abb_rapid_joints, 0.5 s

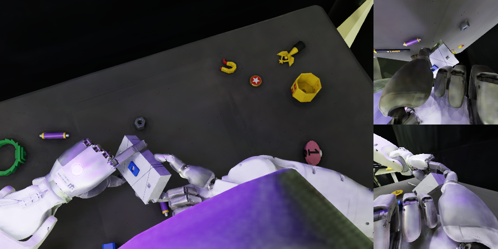R joints 20 -39 37 105 38 -18 -24, 355 39 135, 62 72 31, 44 -65 62, 81, tips -40 -49 204, -39 -143 202, -14 -76 99, 6 -79 90, 22 -88 79. L joints 73 -53 -16 89 -125 -41 17, 417 67 105, 25 -60 -76, 43 -64 64, 70, tips -53 58 199, -52 142 199, -18 73 100, 1 74 93, 22 80 85. Camera 187 29 789, 35 -14 -93, -37 -93 0
T_ROB_R: MoveAbsJ [19.6,-39.5,37.1,104.7,38.0,-17.8,-23.6], vmax, fine, tool0;
T_ROB_R: g_MoveTo 81.2;
T_ROB_R: Set_thumb [-40.0,-49.3,204.1];
T_ROB_R: Set_index [-39.2,-143.1,202.1];
T_ROB_R: Set_middle [-13.6,-76.4,99.5];
T_ROB_R: Set_ring [5.9,-79.0,90.2];
T_ROB_R: Set_little [22.2,-87.8,79.2];
T_ROB_L: MoveAbsJ [73.1,-53.2,-16.3,89.1,-125.3,-40.8,16.5], vmax, fine, tool0;
T_ROB_L: g_MoveTo 70.1;
T_ROB_L: Set_thumb [-53.3,58.1,198.7];
T_ROB_L: Set_index [-52.3,141.9,199.4];
T_ROB_L: Set_middle [-18.3,73.3,99.9];
T_ROB_L: Set_ring [1.0,74.1,93.1];
T_ROB_L: Set_little [21.6,80.3,85.3];

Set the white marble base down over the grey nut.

T_ROB_R: MoveAbsJ [19.7,-44.4,35.3,103.8,43.4,-12.2,-25.2], vmax, fine, tool0;
T_ROB_R: g_MoveTo 83.8;
T_ROB_R: Set_thumb [-39.9,-49.5,204.2];
T_ROB_R: Set_index [-39.6,-143.9,202.0];
T_ROB_L: MoveAbsJ [73.1,-53.2,-16.3,89.1,-125.2,-40.9,16.4], vmax, fine, tool0;
T_ROB_L: g_MoveTo 27.3;
